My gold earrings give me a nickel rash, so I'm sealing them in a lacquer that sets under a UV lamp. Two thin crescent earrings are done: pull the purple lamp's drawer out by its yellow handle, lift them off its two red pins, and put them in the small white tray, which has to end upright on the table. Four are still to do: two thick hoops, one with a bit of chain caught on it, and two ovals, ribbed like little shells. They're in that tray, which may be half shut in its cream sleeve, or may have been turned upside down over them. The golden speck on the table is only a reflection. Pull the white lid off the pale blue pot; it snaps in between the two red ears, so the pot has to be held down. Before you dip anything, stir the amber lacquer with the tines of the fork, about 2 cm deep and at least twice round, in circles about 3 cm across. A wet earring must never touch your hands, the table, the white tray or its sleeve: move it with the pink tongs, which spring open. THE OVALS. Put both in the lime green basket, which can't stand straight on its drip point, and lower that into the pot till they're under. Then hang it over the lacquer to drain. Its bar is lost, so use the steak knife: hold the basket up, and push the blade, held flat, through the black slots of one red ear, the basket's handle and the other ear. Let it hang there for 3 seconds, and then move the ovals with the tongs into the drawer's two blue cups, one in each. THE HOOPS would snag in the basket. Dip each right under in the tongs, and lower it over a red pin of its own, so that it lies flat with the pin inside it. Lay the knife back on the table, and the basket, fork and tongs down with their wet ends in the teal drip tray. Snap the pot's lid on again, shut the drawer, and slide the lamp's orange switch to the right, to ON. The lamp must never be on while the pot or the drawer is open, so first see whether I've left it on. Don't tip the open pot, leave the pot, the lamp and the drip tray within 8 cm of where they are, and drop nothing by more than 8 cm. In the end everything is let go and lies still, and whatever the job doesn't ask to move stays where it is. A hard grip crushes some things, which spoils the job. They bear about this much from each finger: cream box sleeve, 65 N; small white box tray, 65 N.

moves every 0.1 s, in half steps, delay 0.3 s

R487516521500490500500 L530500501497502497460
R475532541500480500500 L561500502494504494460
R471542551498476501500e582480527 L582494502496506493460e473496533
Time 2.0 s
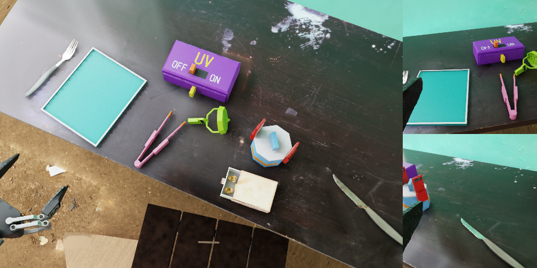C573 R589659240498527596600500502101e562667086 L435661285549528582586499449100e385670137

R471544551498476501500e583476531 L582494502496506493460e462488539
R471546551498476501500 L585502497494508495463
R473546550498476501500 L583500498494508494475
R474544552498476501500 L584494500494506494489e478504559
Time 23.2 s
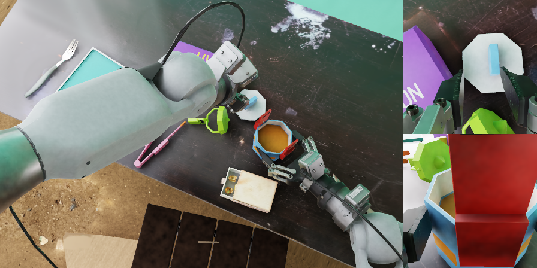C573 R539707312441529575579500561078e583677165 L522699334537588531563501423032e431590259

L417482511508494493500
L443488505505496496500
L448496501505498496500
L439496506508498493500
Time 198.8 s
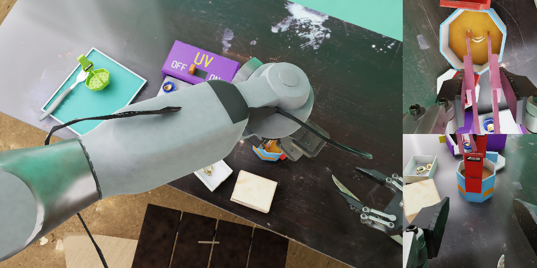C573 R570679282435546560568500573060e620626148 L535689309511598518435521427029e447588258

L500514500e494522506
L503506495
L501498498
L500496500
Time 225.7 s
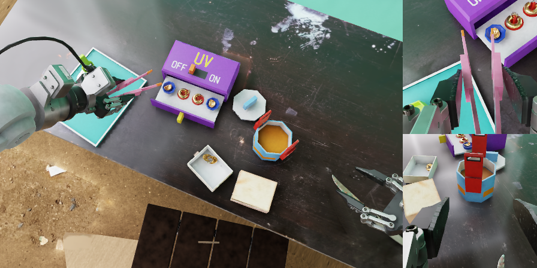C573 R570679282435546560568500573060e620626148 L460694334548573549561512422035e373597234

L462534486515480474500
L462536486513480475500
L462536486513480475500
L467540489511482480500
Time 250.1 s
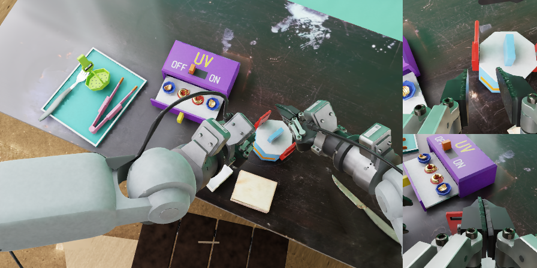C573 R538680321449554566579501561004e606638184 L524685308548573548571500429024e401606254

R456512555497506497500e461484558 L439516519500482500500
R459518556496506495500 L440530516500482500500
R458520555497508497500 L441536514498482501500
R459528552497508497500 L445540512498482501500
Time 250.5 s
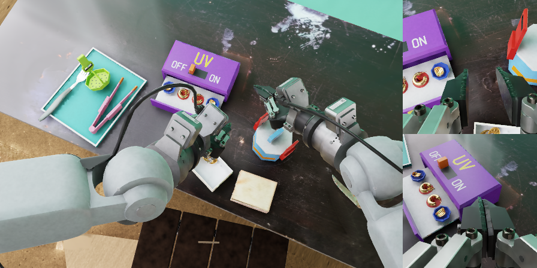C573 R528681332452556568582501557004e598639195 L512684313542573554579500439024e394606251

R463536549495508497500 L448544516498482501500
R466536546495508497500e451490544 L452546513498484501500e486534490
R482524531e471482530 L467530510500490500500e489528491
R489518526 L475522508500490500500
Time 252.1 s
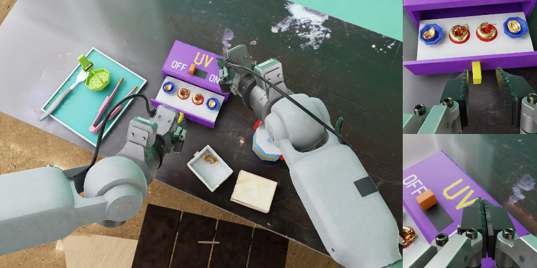C573 R510694354462561570588500548004e574636217 L488702320526574562593500462024e387615247

hold
hold
L497498503
L497498503
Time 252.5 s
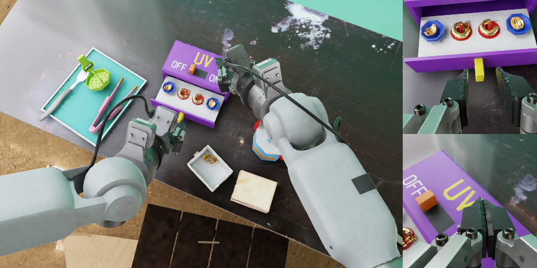C573 R510695354462561570588500548004e573635218 L488703320525575562593500462024e387615246

hold
hold
hold
hold
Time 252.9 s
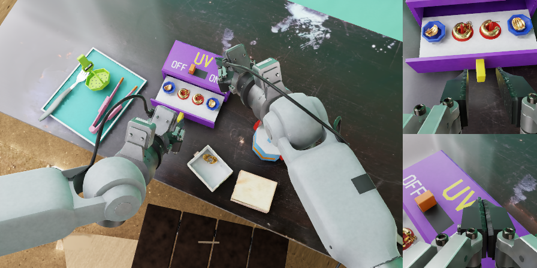C573 R510695354462561570588500548004e573635218 L487703320525574562593500463024e387616246

R500516500498502501500 L504520507500498500500
R500534500 L507542515
R499540496 L512542517
R502538493 L510532520
R504524493496500499500 L515512529
R502518493 L517504535
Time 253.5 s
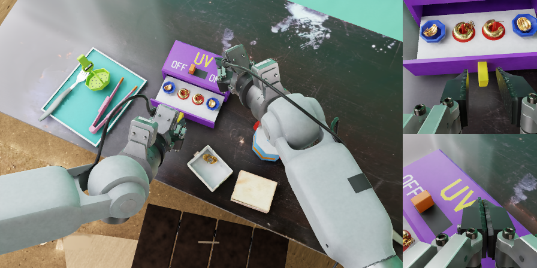C573 R509698355463561570588500547004e572636218 L488707323525574562593500464024e389618247

R502516493495498497500 L519500540e524516509
R501516491e501490504 L520498544e526518511
R504514493 L521498542
R504514493 L517498537
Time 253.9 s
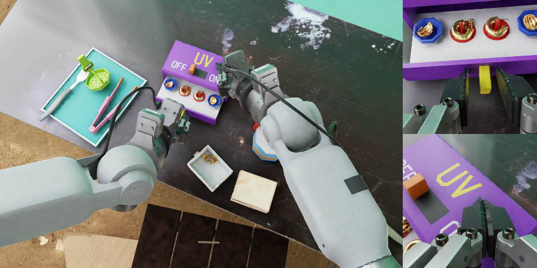C573 R510702354463562569588500547004e571637218 L490710328524575562593500463024e393620249

R504514493 L515498529
R504514493 L513498523
R504514493 L512496519
R504514493 L512496517
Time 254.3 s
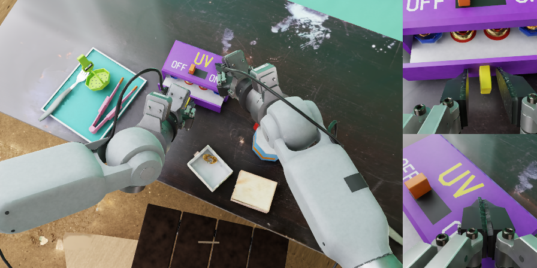C573 R510702354463562569588500548004e571635219 L493710336524575562593500464024e397622251

R504514493e502490501 L511496515
R505512494e501488504 L511496515
R505514494 L511496515
R505512494 L510496512
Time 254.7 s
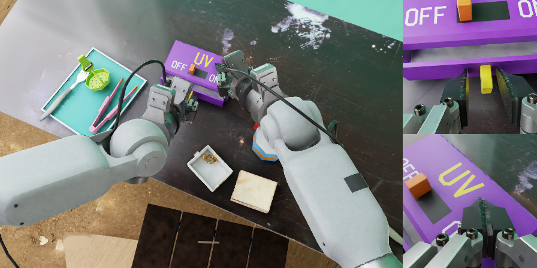C573 R510702354463562569588500547004e571635219 L494710339524575562593500464024e400622252

R505512494 L508496506
R503512495 L507496504
R503512495 L507496502
R505512494 L507496502
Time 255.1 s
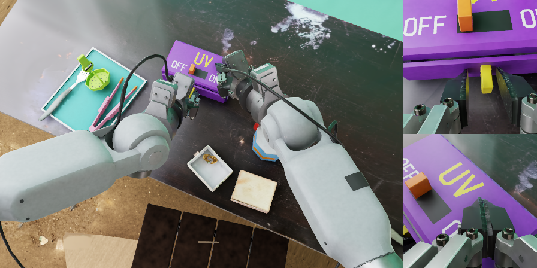C573 R510702354463562569588500548004e571633219 L495710342524575562593500464024e402622253

R505512494 L506496500
R503512495 L506496500
R503512495 L506496500
R505512494 L504496501
R505512494
R503512495
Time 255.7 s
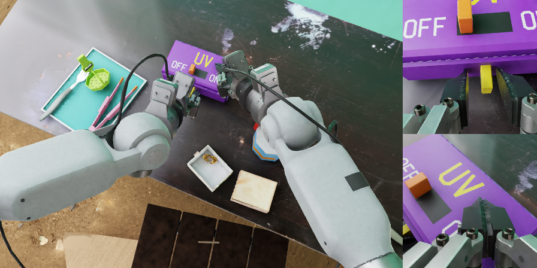C573 R510702354463562569588500548004e571633219 L495710342524575562593500464024e402622253

R503512495
R505512494
R505512494
R501504498 L500474494
R500496500 L498450486
R503472489498496499500 L497426490
R504448480500492500500 L494420495
R505452475503486503500 L500442515e496490499
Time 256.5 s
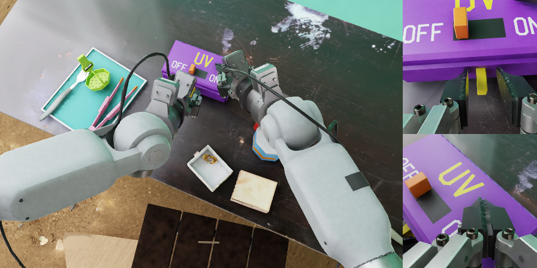C573 R510702354463563569588500548004e572633219 L496706341525574562593500463025e401621253

R499472477505486503500 L502474527e507502504
R502492479504488501500 L497502526
R499492482502490501500 L500506519
R500492485502492501500 L499502517
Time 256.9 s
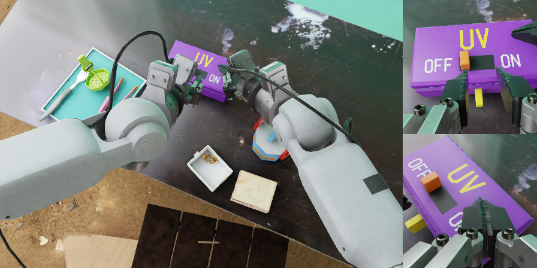C573 R512696349459563566585500553004e577630217 L497692343525574563593499463025e399616253

R499488490502494501500 L498502513
R499488490502494501500 L498502513
R498488492502494501500 L497502511
R500490492502494501500 L499502511
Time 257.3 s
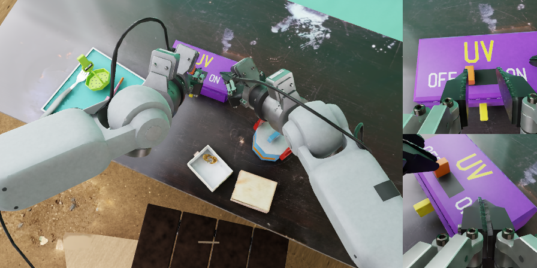C573 R512697345455563564582500558004e581629215 L497692347525574562593499463025e402616254

R498490494502494501500 L499504509e510486505
R499488498e504486501 L497506503e507486504
R499488502 L494508500
R499490504 L494510495
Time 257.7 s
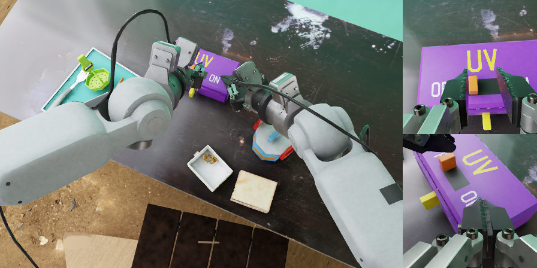C573 R512697343452562562579500561004e582629214 L498690350525574562593499464025e403615254

R499490504 L494510495
R497490505 L494510495
R497490503 L494510495
R499492502 L497508497
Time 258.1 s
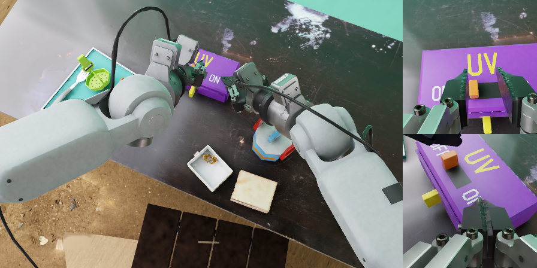C573 R513696343451562562578500562004e583627214 L498690351525574563593499463025e404614255

R499496502 L497506497
L498506499
L499504498
hold
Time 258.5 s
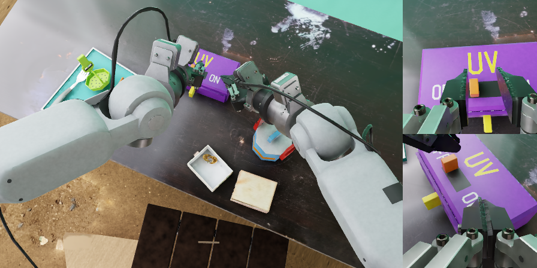C573 R512695343451562562578500562004e583627214 L498691350525574562593500463025e404614255

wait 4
R498516501 L498522499
R498532501 L496544499
R501540496 L490550501
R504536493 L490542503
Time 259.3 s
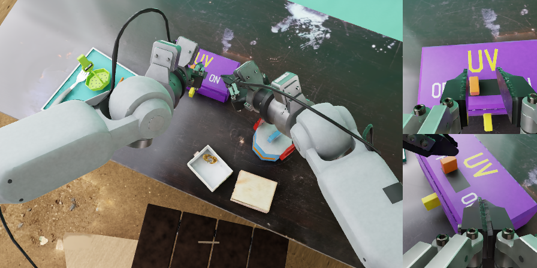C573 R512695344451561562579500562004e583628214 L498692350525574562593500463025e404614255

R506526494498500499500 L495520506
R504520493495500497500 L499508502
R504520493 L504498501
R504518493497500497500 L504496501
